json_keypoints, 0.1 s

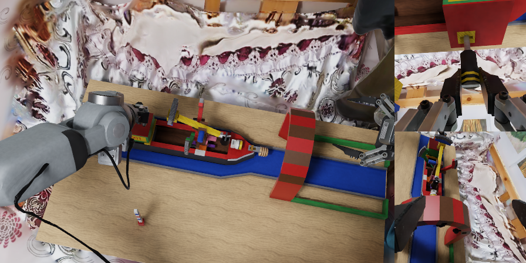R 492 -212 470, 47 73 -50, 86 -26 43, 91. L 606 212 284, 56 -10 -82, 17 99 -1, 19. Camera 106 59 1290, 40 1 -92, 3 -100 0
{"right": {"points": [436.4, -299.7, 530.0, 444.4, -197.6, 446.4, 540.2, -226.2, 494.1]}, "left": {"points": [538.8, 224.5, 382.8, 609.4, 231.1, 283.9, 602.9, 192.7, 284.5]}}

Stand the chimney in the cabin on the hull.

{"right": {"points": [436.4, -299.9, 530.0, 444.2, -197.7, 446.4, 540.4, -226.4, 494.2]}, "left": {"points": [539.1, 224.6, 378.2, 607.8, 221.6, 279.3, 604.5, 201.9, 279.6]}}
